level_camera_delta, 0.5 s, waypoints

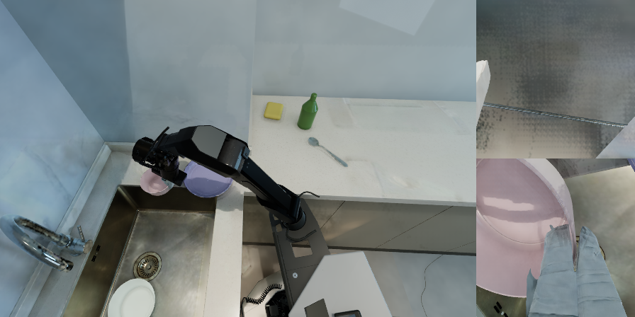R -249 700 402, -24 97 10, 89 26 -38, 3. L 99 618 -379, -93 35 -13, -12 3 99, 101. Camera 964, 0 80 60, 100 0 0

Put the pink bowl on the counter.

R501512503500500500497
